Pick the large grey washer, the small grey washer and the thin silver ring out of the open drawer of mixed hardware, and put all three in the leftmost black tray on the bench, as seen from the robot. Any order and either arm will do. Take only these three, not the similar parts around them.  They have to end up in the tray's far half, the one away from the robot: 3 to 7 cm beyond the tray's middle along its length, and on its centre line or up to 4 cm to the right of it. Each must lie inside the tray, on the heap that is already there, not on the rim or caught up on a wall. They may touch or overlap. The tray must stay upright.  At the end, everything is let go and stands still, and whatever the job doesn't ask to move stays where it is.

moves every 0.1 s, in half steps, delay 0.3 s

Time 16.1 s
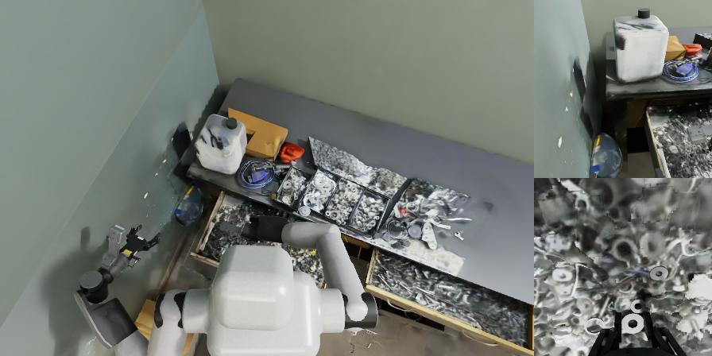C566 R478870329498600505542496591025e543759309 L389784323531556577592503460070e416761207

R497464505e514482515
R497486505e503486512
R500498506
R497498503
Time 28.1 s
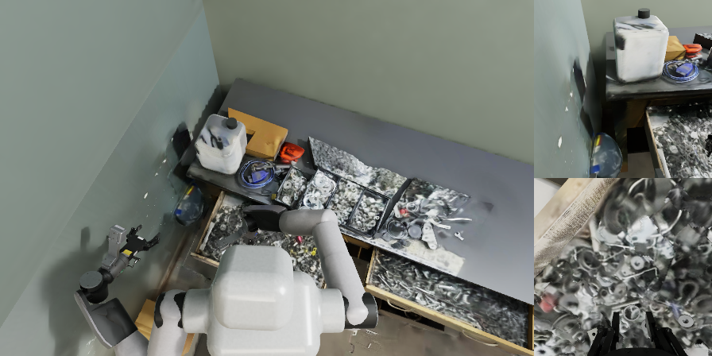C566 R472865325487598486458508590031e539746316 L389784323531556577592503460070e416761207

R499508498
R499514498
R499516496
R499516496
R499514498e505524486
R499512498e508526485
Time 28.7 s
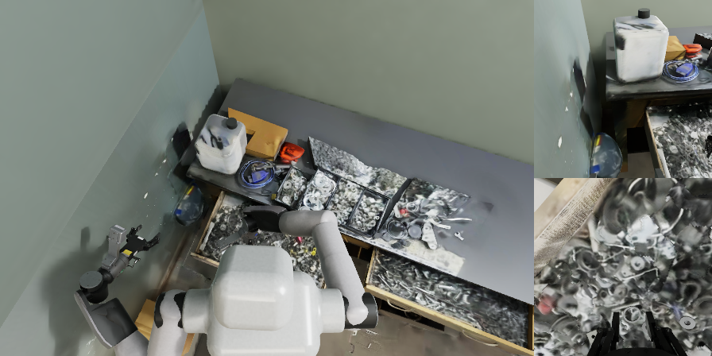C566 R472866325487598485458508591031e538748316 L389784323531556577592503460070e416761207

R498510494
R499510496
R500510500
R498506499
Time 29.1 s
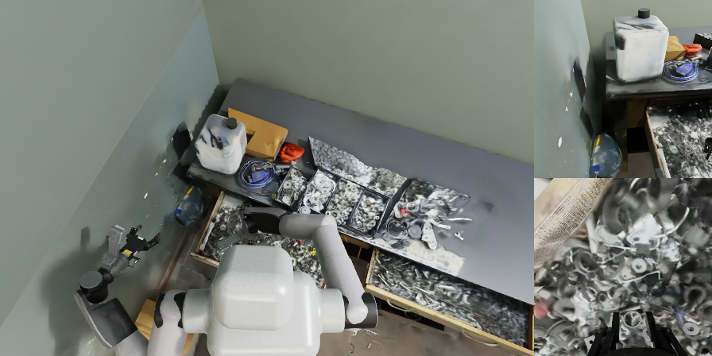C566 R472869325487598486458508590031e538751313 L389784323531556577592503460070e416761207

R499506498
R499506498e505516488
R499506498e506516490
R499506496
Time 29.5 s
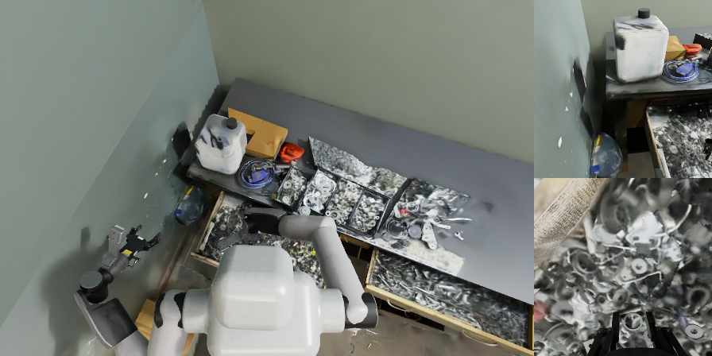C566 R472870325487598485458508591031e538752313 L389784323531556577592503460070e416761207

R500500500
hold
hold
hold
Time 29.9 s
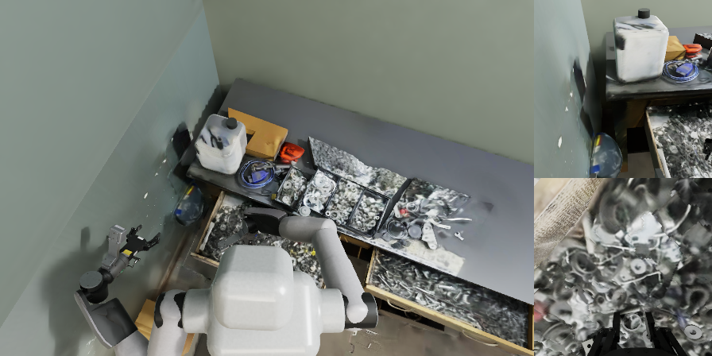C566 R472870325487598485458508590029e538754312 L389784323531556577592503460070e416761207

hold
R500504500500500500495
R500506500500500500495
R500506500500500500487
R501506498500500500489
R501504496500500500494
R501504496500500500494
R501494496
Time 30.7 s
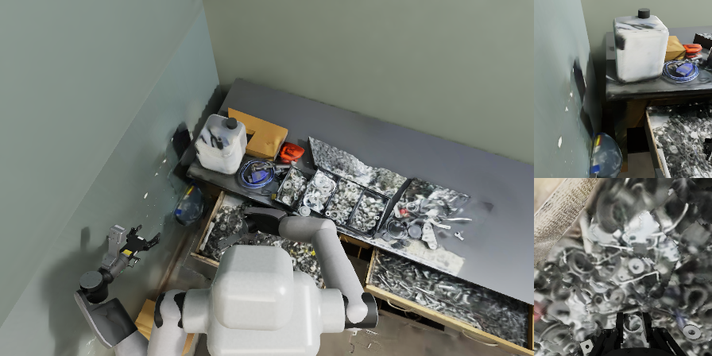C566 R472870326487598485458508591022e538754311 L389784323531556577592503460070e416761207

R501482496500500500506
R500464500e527496507
R500448506e534492509
R496466501
R497488503
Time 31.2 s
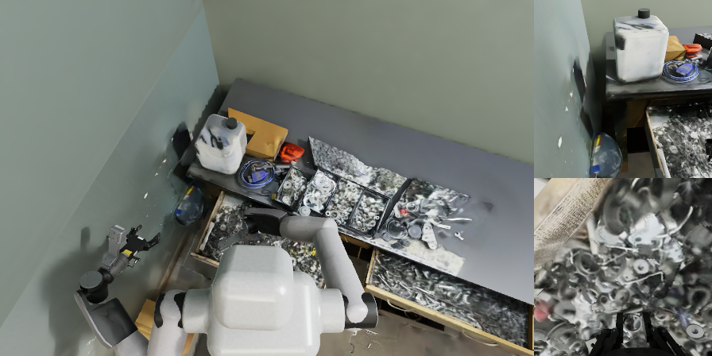C566 R472868325487598486458508590022e540753312 L389784323531556577592503460070e416761207

hold
hold
R501468502501508502500
R501438504500518506500
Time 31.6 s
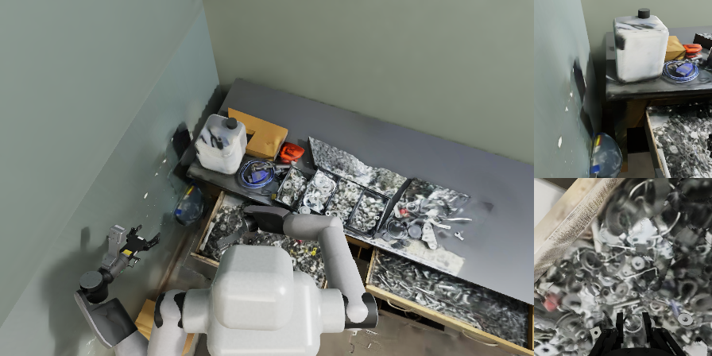C566 R472863325487598485458508591022e545752313 L389784323531556577592503460070e416761207

R504402514502532514500
R513382519504544515500
R522376527505550517500e614508471
R526378528507554517500e603526453
R533390528507556517500
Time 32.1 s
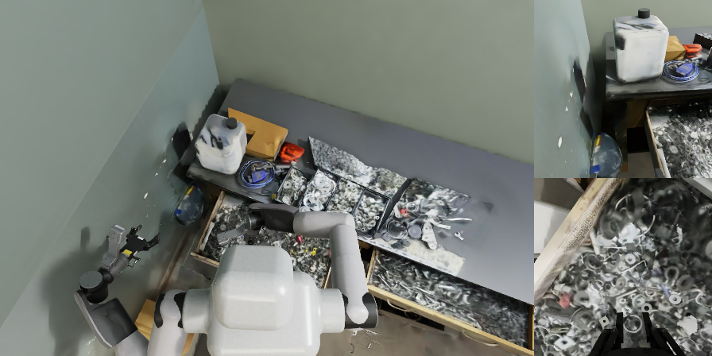C566 R473849326479597489475506597022e556750314 L389784323531556577592503460070e416761207

R535398530506554515500
R540406535506556513500
R549410545509556510500
R563412557510562508500
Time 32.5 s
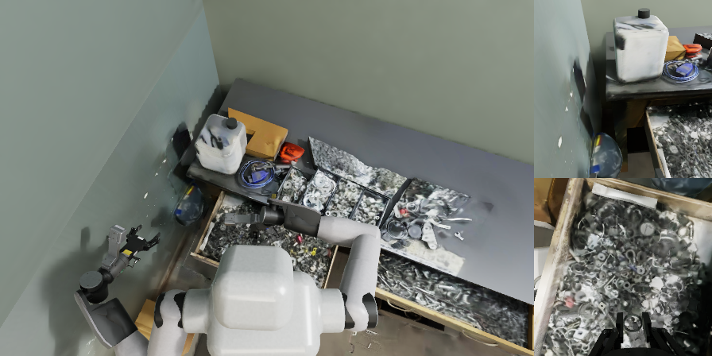C566 R479825333468595505515500599022e576753307 L389784323531556577592503460070e416761207

R571410564510566506500e542498472
R578418566510568506500e538490479
R584422572509570504500
R591438575507568502500
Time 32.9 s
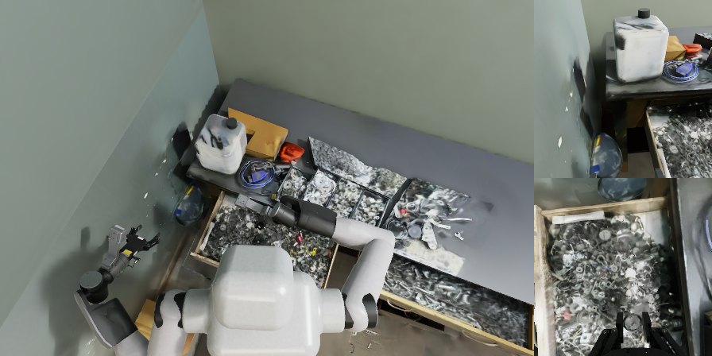C566 R487809341466592522549498587022e585751303 L389784323531556577592503460070e416761207

R583450575505560503500e529456507
R585468576503558503500e525454510
R594474588504558501500
R597496590498556501500
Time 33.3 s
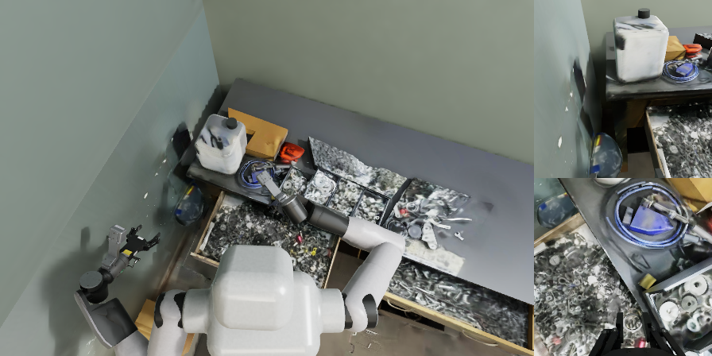C566 R501797353477590538581496558022e590749300 L389784323531556577592503460070e416761207

R597510592497556503500
R580526580497546503500e499480513
R560536562496534501500e495478518
R541532545496522499500
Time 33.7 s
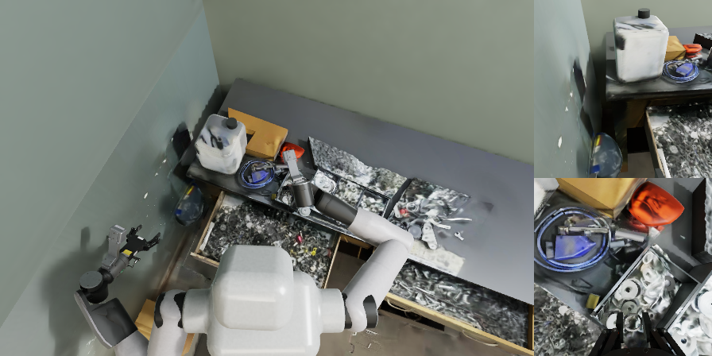C566 R522793372495589545599498515022e594742302 L389784323531556577592503460070e416761207

R521528532496514501500
R506516515499506502500
R501506504e501490504
Re503490503
